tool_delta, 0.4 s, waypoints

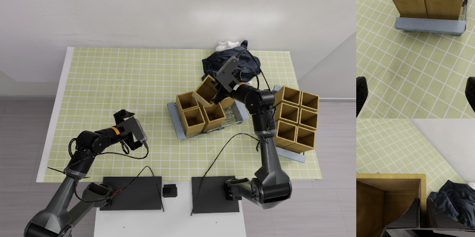R 166 628 382, -38 66 64, 63 -32 71, 6. L -132 728 232, 44 77 46, 48 23 -85, 99. Camera 982, 4 94 35, 100 -4 0

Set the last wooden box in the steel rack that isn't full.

R455530476492492513494 L495497493503502487501
